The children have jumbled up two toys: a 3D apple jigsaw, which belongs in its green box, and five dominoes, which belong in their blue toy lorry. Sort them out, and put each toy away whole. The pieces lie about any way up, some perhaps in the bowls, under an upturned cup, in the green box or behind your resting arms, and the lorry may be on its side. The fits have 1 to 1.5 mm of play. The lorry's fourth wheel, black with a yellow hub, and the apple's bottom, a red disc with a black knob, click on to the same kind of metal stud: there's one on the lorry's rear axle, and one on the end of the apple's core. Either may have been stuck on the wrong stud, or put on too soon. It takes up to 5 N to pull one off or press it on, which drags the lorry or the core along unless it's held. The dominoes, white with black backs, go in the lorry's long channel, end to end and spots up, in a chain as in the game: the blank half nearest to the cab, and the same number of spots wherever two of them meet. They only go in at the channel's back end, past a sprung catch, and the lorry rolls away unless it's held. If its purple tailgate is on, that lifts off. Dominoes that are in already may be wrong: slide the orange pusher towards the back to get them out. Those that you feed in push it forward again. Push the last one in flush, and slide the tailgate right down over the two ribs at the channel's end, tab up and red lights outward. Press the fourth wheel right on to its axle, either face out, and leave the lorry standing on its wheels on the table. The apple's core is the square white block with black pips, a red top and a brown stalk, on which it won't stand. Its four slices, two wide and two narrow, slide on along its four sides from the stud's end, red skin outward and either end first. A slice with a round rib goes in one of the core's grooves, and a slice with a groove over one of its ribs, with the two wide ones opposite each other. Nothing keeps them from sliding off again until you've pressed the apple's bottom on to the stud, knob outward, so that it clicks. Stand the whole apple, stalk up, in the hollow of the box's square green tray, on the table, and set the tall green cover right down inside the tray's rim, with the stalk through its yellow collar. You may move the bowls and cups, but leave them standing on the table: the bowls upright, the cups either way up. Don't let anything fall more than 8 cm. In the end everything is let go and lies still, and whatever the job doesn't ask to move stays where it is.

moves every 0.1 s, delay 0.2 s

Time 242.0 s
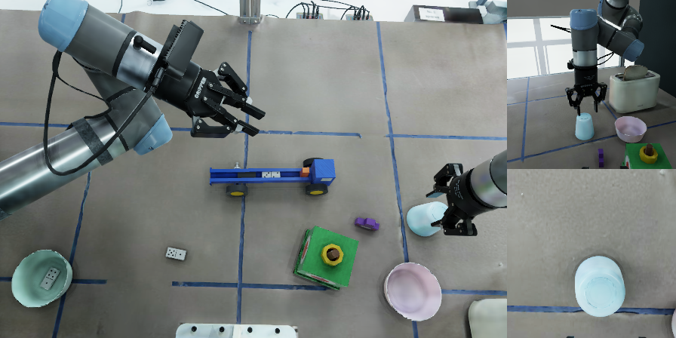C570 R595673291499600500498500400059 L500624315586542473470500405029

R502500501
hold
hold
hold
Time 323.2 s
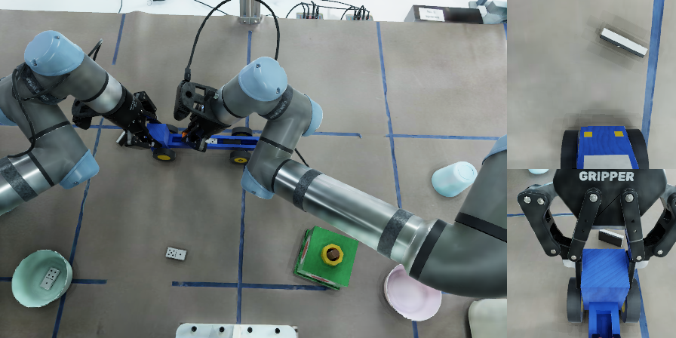C570 R456687339440580502503500600014 L440688339534594497503502600047

R524500500
R525500500
R525501500
R523501500
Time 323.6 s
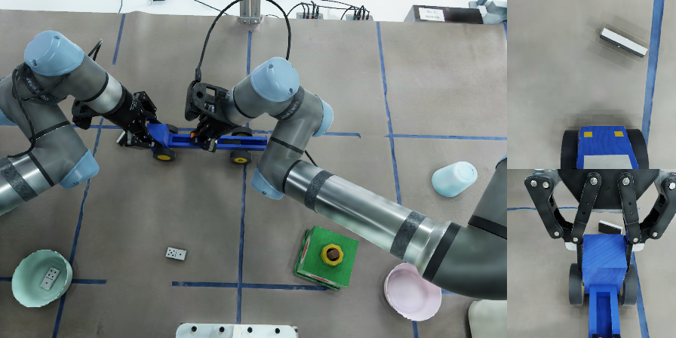C570 R462687339440580502503500600014 L440688339534594497503502600047

R523501500
R524501500
R525501501
R525501501
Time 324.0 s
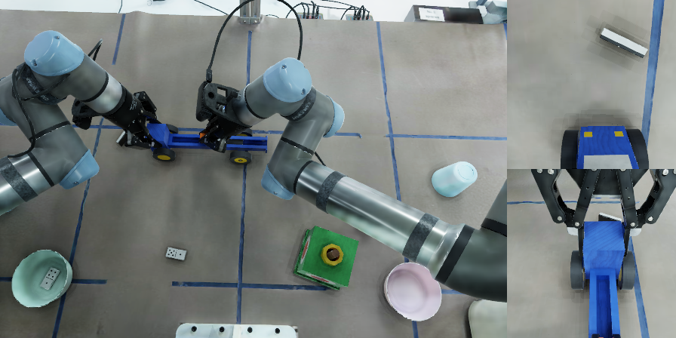C570 R467687339440580502503500600014 L440688339534594497503502600047

R525501501
R525501501
R523501501
R518501501
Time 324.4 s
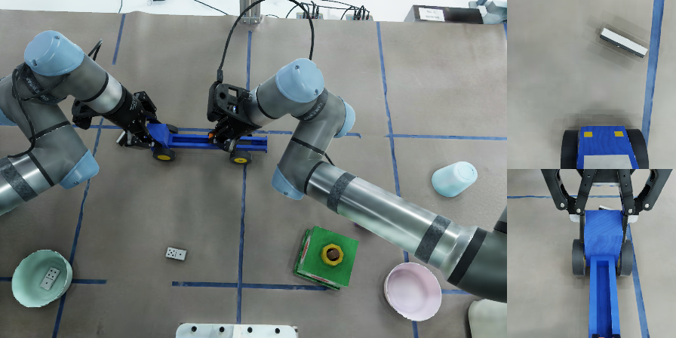C570 R473687338440580501503500600014 L440688339534594497503502600047

R517501501
R516501501
R516501501
R515501501
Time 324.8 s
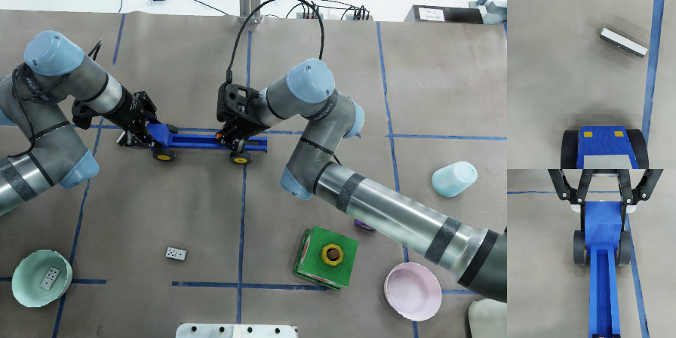C570 R477687338440580501503500600014 L440688339534594497503502600047

R514501501
R514501501
R513501501
R512501501
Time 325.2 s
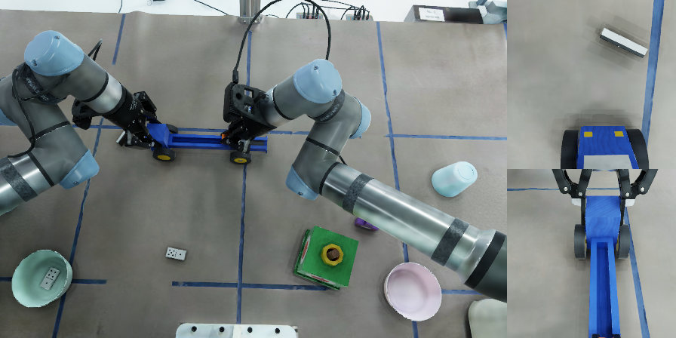C570 R480687338440580501503500600014 L440688339534594497503502600047

R511501501
R510501501
R509501501
R508501501
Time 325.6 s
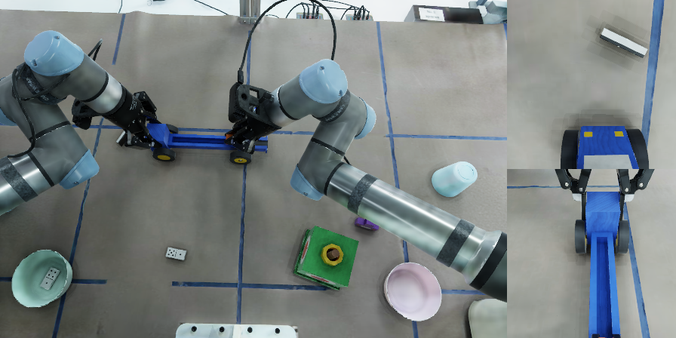C570 R483687338440580501503500600014 L440688339534594497503502600047

R508501501
R507501501
R507501501
R507501501
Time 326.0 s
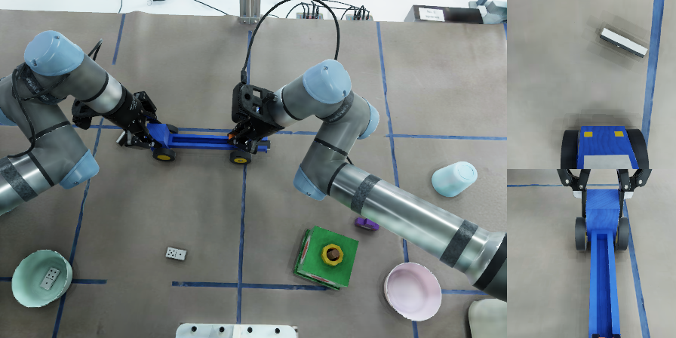C570 R484687338440580501503500600014 L440688339534594497503502600047

R506501501
R506501501
R506501501
R506501501
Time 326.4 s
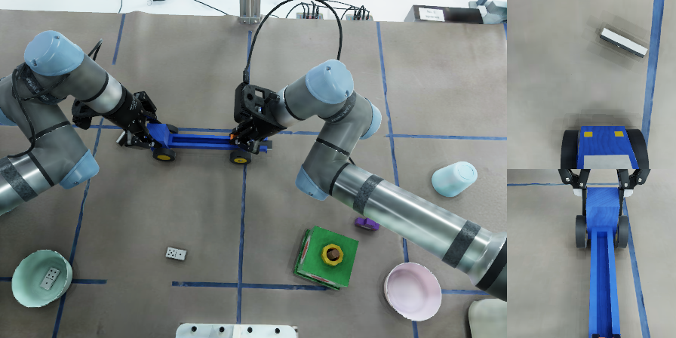C570 R485687338440580501503500600014 L440688339534594497503502600047

R506501501
R507501501
R507501501
R506501501
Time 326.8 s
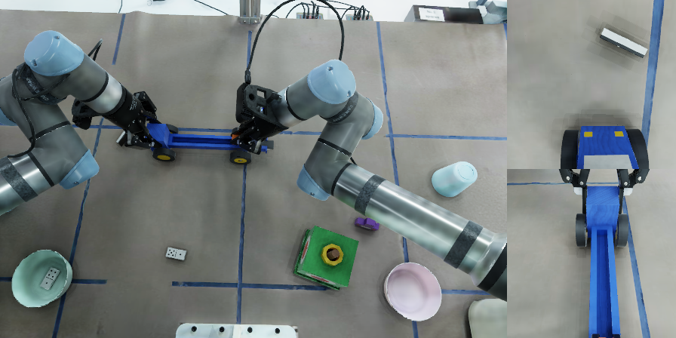C570 R486687338440580501503500600014 L440688339534594497503502600047

R504501501
R503501501
R503501501
R502501501
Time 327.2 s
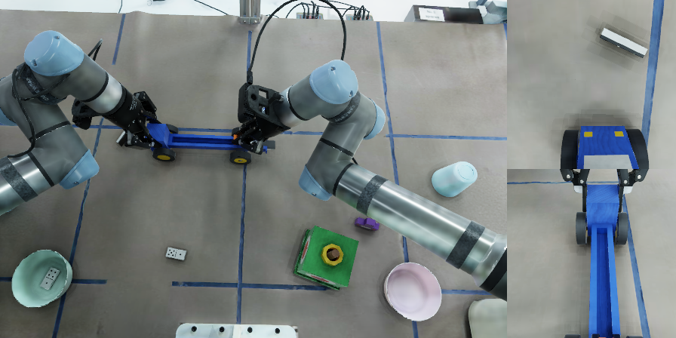C570 R487687338440580501502500600014 L440688339534594497503502600047

R502501501
R502501501
R502501501
R502501501
R502501501
R502501501
R502501501
R502501501
R501501501
R501501501500500500514
R501501501500500500512
R501501501500500500512
R501501501500501500512
R500501501500501500508
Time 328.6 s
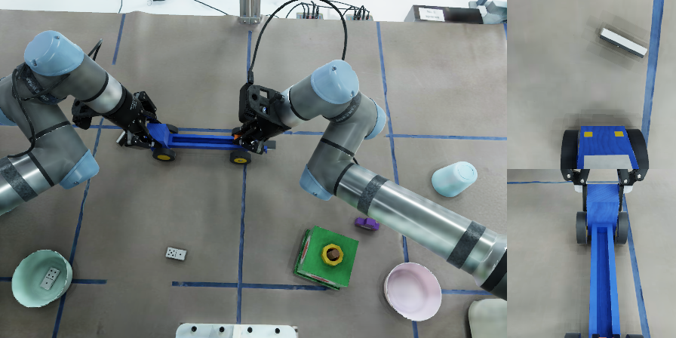C570 R487687338440580501502500600015 L440688339534594497503502600047

hold
hold
hold
hold
